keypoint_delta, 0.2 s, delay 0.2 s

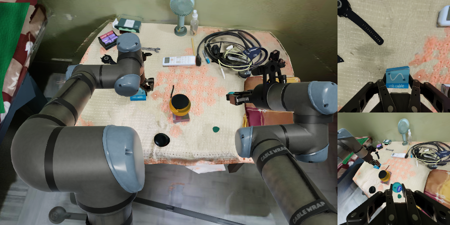R 214 746 438, -48 75 45, 86 31 41, 31. L -128 938 562, 0 100 0, 100 0 3, 65. Camera 948, 0 89 45, 100 0 0

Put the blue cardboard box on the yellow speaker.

R500500500527510513473491487 L503464499459500499541500502
